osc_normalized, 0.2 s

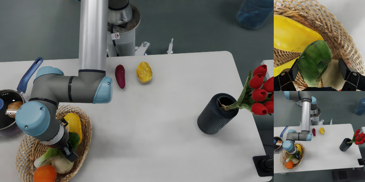R 720 154 58, -1 0 -100, 45 89 0, 87. Camera 796 459 858, -43 -19 -88, -41 91 1

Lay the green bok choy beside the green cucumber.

[0.000, 0.000, 0.000, 0.000, 0.000, 0.000, -0.99]
